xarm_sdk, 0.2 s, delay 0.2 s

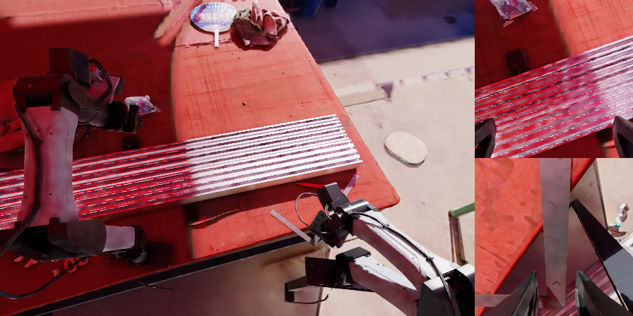R 114 -255 14, 3 4 -100, -55 -83 -4, 34. L 277 351 315, 46 -2 -89, 0 -100 2, 98. Camera -104 15 839, 50 3 -87, 10 -100 2
right.set_servo_cartesian([114.4, -255.0, 14.4, -177.5, -0.1, -33.3])
right.set_gripper_position(295)
left.set_servo_cartesian([277.3, 351.2, 314.7, 178.8, -27.7, 0.6])
left.set_gripper_position(850)

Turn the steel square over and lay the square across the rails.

right.set_servo_cartesian([111.5, -255.6, 7.4, -179.6, 0.6, -33.1])
right.set_gripper_position(298)
left.set_servo_cartesian([277.4, 351.2, 314.8, 178.8, -27.7, 0.6])
